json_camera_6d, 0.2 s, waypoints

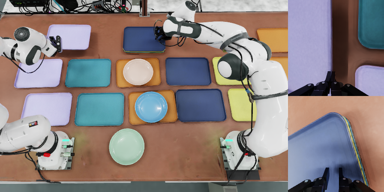R 100 -406 1222, -41 19 89, 85 43 30, 22. L -574 -313 1149, -2 -7 100, -1 100 7, 4. Camera 1043, -1 -36 -93
{"right": {"position": [0.100, -0.406, 1.222], "rotation": [0.328, -0.882, 0.338, 0.849, 0.432, 0.304], "gripper": 0.022}, "left": {"position": [-0.574, -0.313, 1.149], "rotation": [1.000, 0.005, 0.022, -0.006, 0.998, 0.069], "gripper": 0.004}}

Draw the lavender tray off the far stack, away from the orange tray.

{"right": {"position": [0.103, -0.416, 1.186], "rotation": [0.325, -0.881, 0.343, 0.854, 0.429, 0.295], "gripper": 0.022}, "left": {"position": [-0.661, -0.311, 1.173], "rotation": [1.000, -0.022, 0.002, 0.021, 0.996, 0.086], "gripper": 0.000}}
